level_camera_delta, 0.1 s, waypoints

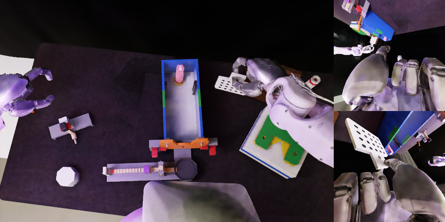R 199 821 357, -47 86 20, -29 6 -95, 6, tips -50 -88 191, -45 -98 190, -28 -77 100, -9 -79 93, 10 -87 83. L -323 760 293, 54 79 29, -14 -26 96, 42, tips -53 71 198, -51 121 198, -23 75 103, -3 77 97, 16 85 87. Camera 1045, 0 96 29, 100 0 0

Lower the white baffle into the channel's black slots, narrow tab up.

R466481499500502501494t500500500 L500500500500500500503t500501500i500499500
